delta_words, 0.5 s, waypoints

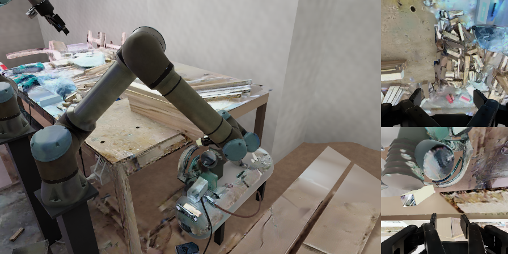R 77 639 1067, -47 42 78, -86 -1 -51, 44. L -661 219 1446, 33 87 36, -71 -2 70, 88. Camera 649, 0 48 88, 100 0 0

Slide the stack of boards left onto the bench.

R left 15 up 2 away 14 tipaway 0 close 44
